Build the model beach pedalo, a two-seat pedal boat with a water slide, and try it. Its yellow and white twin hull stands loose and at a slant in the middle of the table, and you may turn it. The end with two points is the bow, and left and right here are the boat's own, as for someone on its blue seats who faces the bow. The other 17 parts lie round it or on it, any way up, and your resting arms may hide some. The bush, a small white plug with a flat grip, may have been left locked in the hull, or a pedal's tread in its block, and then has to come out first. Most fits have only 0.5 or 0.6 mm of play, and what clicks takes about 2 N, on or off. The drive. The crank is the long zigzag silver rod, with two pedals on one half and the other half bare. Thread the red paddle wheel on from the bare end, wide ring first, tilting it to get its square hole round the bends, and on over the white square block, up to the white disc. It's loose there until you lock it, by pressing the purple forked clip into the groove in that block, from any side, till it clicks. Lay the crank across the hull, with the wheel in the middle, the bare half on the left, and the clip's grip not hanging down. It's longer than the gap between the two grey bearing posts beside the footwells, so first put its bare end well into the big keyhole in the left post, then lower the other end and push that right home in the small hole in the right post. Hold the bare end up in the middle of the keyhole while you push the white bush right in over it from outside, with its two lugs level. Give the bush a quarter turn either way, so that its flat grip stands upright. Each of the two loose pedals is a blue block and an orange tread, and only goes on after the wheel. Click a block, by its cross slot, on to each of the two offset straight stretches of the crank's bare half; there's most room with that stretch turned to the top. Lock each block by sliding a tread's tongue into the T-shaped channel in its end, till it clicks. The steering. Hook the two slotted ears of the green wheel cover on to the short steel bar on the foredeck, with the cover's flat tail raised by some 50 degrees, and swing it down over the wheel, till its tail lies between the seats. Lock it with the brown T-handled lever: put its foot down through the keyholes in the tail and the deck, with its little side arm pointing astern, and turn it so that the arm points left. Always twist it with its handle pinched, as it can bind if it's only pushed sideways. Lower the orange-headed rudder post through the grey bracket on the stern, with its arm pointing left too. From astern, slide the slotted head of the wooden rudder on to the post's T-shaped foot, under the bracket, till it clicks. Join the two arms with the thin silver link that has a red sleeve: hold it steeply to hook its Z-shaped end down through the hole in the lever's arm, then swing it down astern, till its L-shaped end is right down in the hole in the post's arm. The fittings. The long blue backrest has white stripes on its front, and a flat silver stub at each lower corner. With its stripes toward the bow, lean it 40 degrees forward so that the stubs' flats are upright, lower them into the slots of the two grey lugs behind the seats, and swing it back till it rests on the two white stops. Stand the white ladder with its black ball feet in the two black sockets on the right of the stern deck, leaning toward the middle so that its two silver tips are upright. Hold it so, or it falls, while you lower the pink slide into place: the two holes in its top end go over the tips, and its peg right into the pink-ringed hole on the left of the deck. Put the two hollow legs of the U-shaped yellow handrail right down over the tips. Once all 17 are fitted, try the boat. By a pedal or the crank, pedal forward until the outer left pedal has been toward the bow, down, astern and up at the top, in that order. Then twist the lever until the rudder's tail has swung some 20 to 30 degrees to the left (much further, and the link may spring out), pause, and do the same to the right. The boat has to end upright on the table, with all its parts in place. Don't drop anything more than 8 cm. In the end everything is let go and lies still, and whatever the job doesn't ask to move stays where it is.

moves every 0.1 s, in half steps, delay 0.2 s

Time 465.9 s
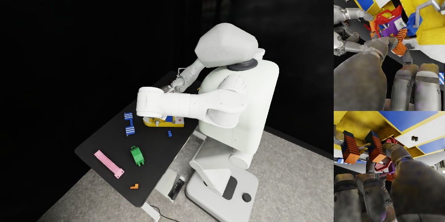C548 R491717458466591474594535500029e579624489 L479709433524583550404529497018e486607350

R497502499
hold
hold
hold
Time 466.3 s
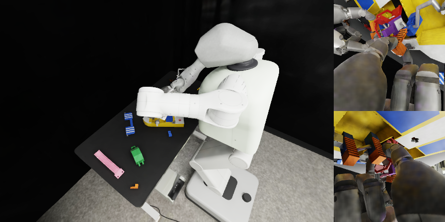C548 R491717458466591474594535499029e579625489 L479709433524583550404529497018e486607350

hold
R500500500500500500481
R500500500500500500481
R500500500501500502493
R500500500501500502493
R500500500500500500493
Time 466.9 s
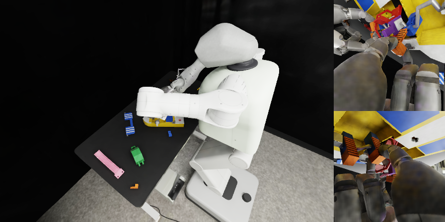C548 R491717457466590474594535499018e579625489 L479709433524583550404529497018e486607350

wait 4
L500504500
L502506499503500501490
L502506499505500502490
L502506499504500505490
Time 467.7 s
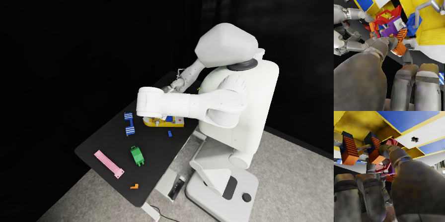C548 R491717457466590474594535499018e579625489 L479709433523583550404529497018e486607350

L502504499
L503506501
L501506502
L503506501
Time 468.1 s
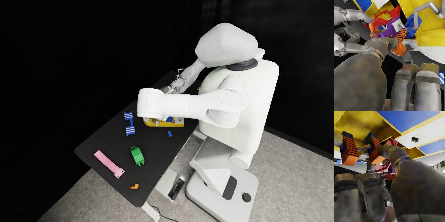C548 R491717457466590474594535499018e579625489 L480711433521583552404526498018e487609350

L503506501
L500504500
hold
hold
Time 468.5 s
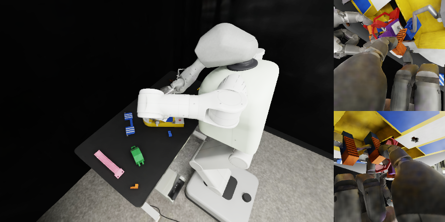C548 R491717457466590474594535499018e579625489 L480712433522583552404526498018e487609351

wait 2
L502504499
L502506499
L503506501
L503506501
L502506499
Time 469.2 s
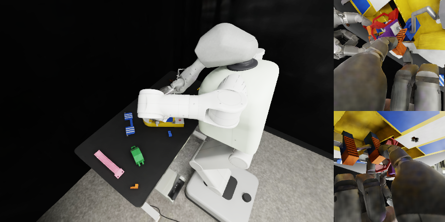C548 R491717457466590474594535499018e579625489 L480713433521583552404526498018e487610351

L502508499
L502508499
L502506499
hold
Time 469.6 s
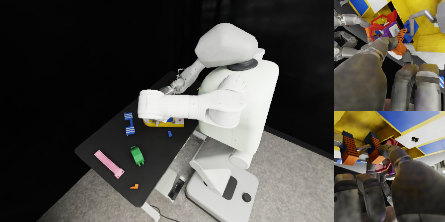C548 R491717457466590474594535499018e579625489 L480714433522583552404526498018e487611351

hold
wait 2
L503504501
L503506501
L502506499500498500490
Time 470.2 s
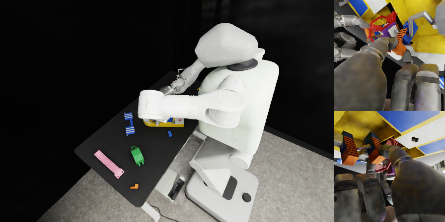C548 R491717457466590474594535499018e579625489 L480715433521583552404526498018e487612352

L502506499
L502506499
L502506499
L502506499
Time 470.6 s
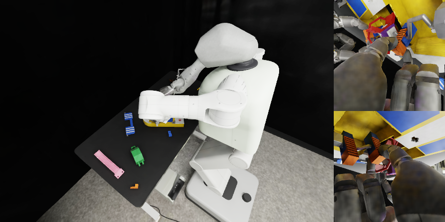C548 R491717457466590474594535499018e579625489 L481716433521583552404526497018e487613352

L502506499
L502504499
hold
hold
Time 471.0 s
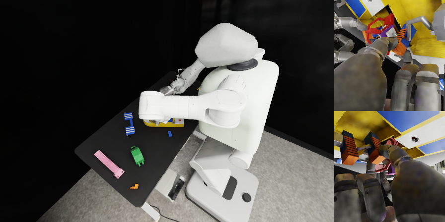C548 R491717457466590474594535499018e579625489 L481716433521583552403526497018e487613352

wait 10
L502502499499498498522
L502502499499498498522
L501504497499500498515
hold
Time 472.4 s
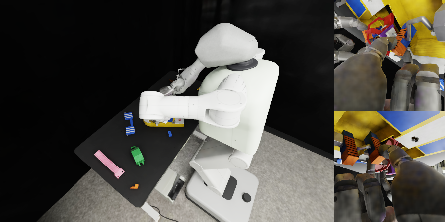C548 R491717457466590474594535499018e579625489 L481717433521583552404526496026e487614352

hold
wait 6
L499488496
L496478491
L495482493
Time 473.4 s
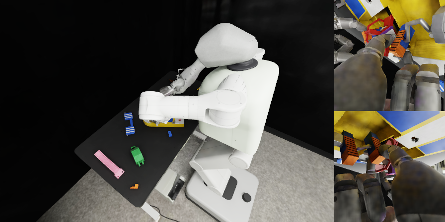C548 R491717457466590474594535499018e579625489 L481716433521583552404527497035e487613352

L497482493
L496476491
L495482491
L495482491
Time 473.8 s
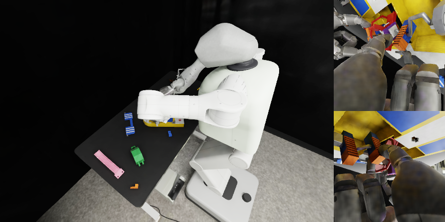C548 R491717457466590474594535499018e579625489 L480712431521583552404527496035e486609349

L496478491
L495482493
L499492496
hold
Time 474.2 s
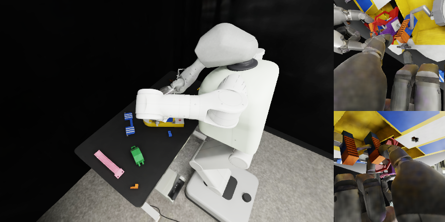C548 R491717457466590474594535499018e579625489 L480708429521583552404527496035e486606347

hold
hold
R498496501
R498490501
R496488500
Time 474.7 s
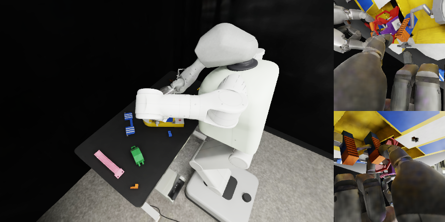C548 R491717457466590474594535499018e579625489 L480708429521583552404527496035e486606347

R494488500
R492488501
R489490500
R489494500
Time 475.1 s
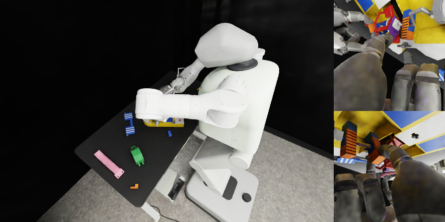C548 R490715457466591474594535500018e579624489 L480708429521583552404527496035e486606347

R492496501
R494498500
R496500500
hold
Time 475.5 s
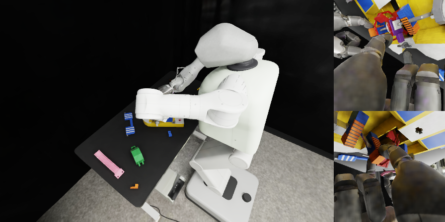C548 R488714457466590474594535500018e578623489 L480708429521583552404527496035e486606347

hold
hold
hold
R500500500500500500522
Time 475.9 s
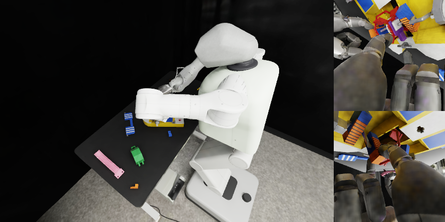C548 R488714457466590474594535500018e578623489 L480708429521583552404527496035e486606347

R500500500500500500522
R500500500500500500514
hold
hold
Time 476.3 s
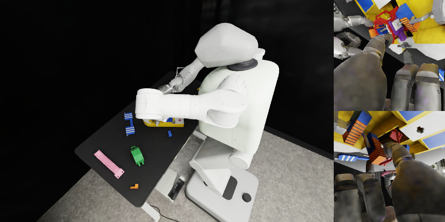C548 R488714457466590474594535499034e578623489 L480708429521583552404527496035e486606347

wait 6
R503488503
R509478507
R508480510
R507480508
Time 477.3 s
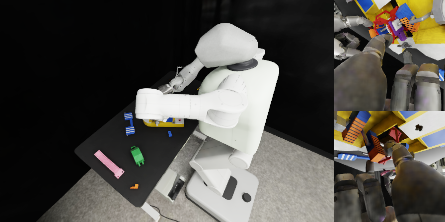C548 R489712458466590474594535499034e579622490 L480708429521583552404527496035e486606347

R509478507
R507482508
R504492505
hold
